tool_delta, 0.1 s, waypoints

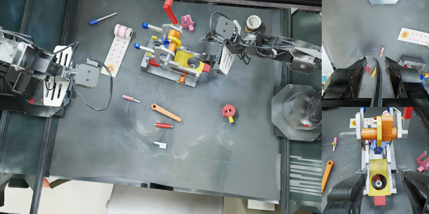R 123 720 318, -75 61 26, 32 -1 95, 47. L -230 679 183, 20 98 -2, 13 0 99, 32. Camera 919, 1 98 19, 100 -1 0

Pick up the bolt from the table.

R486478466503484494502 L480506546500507506498
